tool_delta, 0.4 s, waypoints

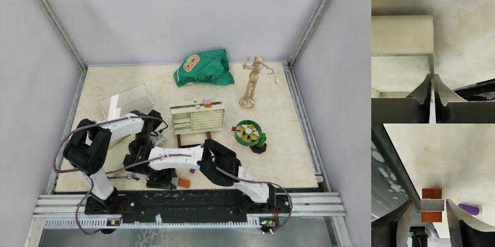R -78 922 251, 15 99 -2, 11 0 99, 44. L -248 931 355, -18 97 -14, 62 -1 -79, 4. Camera 952, -3 87 50, 100 3 0

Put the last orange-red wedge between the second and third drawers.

R499501501500499500456 L500500501499499500496
